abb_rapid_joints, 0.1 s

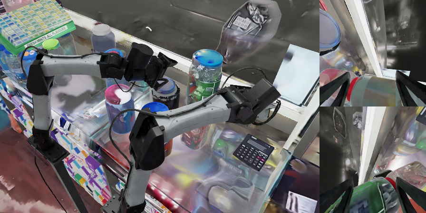R joints -30 103 106 -51 -47 52, 448 -363 304, 76 41 -51, -45 -23 -86, 76. L joints -49 107 105 -24 -32 -96, 420 -100 327, 90 -23 -36, 31 -24 92, 83. Camera -188 -531 852, 57 45 -69, 62 -78 0
T_ROB_R: MoveAbsJ [-29.5,102.5,105.5,-51.0,-47.0,51.6], vmax, fine, tool0;
T_ROB_R: g_MoveTo 75.9;
T_ROB_L: MoveAbsJ [-49.1,107.1,105.2,-23.6,-32.0,-95.5], vmax, fine, tool0;
T_ROB_L: g_MoveTo 83.0;

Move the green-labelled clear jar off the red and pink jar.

T_ROB_R: MoveAbsJ [-26.3,101.1,102.5,-45.9,-47.6,60.8], vmax, fine, tool0;
T_ROB_R: g_MoveTo 75.2;
T_ROB_L: MoveAbsJ [-52.4,113.7,109.0,-16.5,-38.4,-101.7], vmax, fine, tool0;
T_ROB_L: g_MoveTo 82.7;
